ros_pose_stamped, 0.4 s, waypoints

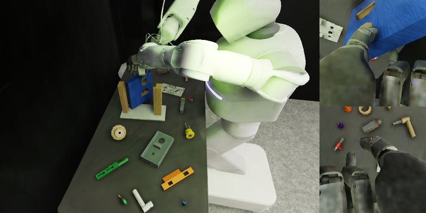R 430 -260 281, 7 -87 -49, -85 -31 43, 20, tips -48 -77 197, -46 -103 196, -29 -73 101, -9 -76 96, 11 -84 87. L 529 -93 204, 16 8 -98, 82 -57 9, 39, tips -47 73 197, -47 121 197, -23 80 98, -2 81 92, 15 86 84. Camera 364 727 826, 4 -70 -72, -100 -5 0
right_pose: {position: {x: 0.4303, y: -0.2598, z: 0.2815}, orientation: {x: 0.763, y: -0.405, z: 0.270, w: 0.425}}
right_gripper: {position: 0.0198}
right_thumb: {thumb_x: -0.0481, thumb_y: -0.0769, thumb_z: 0.1966}
right_index: {index_x: -0.0463, index_y: -0.1033, index_z: 0.1958}
right_middle: {middle_x: -0.0291, middle_y: -0.0734, middle_z: 0.1007}
right_ring: {ring_x: -0.0089, ring_y: -0.0765, ring_z: 0.0959}
right_little: {little_x: 0.0105, little_y: -0.0845, little_z: 0.0870}
left_pose: {position: {x: 0.5292, y: -0.0926, z: 0.2040}, orientation: {x: 0.880, y: 0.466, z: 0.090, w: 0.001}}
left_gripper: {position: 0.0386}
left_thumb: {thumb_x: -0.0468, thumb_y: 0.0732, thumb_z: 0.1968}
left_index: {index_x: -0.0472, index_y: 0.1214, index_z: 0.1965}
left_middle: {middle_x: -0.0231, middle_y: 0.0800, middle_z: 0.0980}
left_ring: {ring_x: -0.0023, ring_y: 0.0811, ring_z: 0.0924}
left_little: {little_x: 0.0149, little_y: 0.0858, little_z: 0.0840}

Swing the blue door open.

right_pose: {position: {x: 0.4303, y: -0.2598, z: 0.2815}, orientation: {x: 0.764, y: -0.404, z: 0.271, w: 0.424}}
right_gripper: {position: 0.0195}
right_index: {index_x: -0.0464, index_y: -0.1035, index_z: 0.1959}
left_pose: {position: {x: 0.5354, y: -0.0997, z: 0.2031}, orientation: {x: 0.857, y: 0.508, z: 0.090, w: -0.003}}
